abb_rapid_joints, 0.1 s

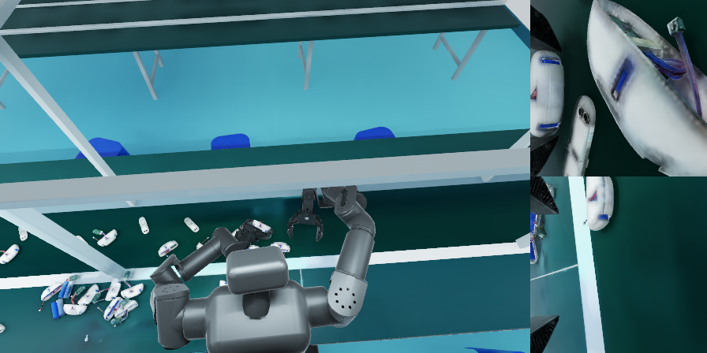R joints -89 -30 135 -55 154 68 -69, 340 -213 91, -58 11 -81, -19 -98 0, 108. L joints -33 25 -60 -97 -121 -43 -32, 469 -24 5, 57 -35 -74, 53 85 0, 96. Camera -124 -33 1388, 54 -2 -84, -6 -100 -2
T_ROB_R: MoveAbsJ [-89.4,-29.6,135.1,-54.5,154.0,68.0,-69.0], vmax, fine, tool0;
T_ROB_R: g_MoveTo 108.0;
T_ROB_L: MoveAbsJ [-32.6,25.1,-59.8,-97.1,-121.1,-42.7,-32.0], vmax, fine, tool0;
T_ROB_L: g_MoveTo 95.7;

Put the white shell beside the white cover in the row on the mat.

T_ROB_L: MoveAbsJ [-33.7,26.0,-58.0,-101.2,-117.1,-46.2,-35.3], vmax, fine, tool0;
T_ROB_L: g_MoveTo 80.7;
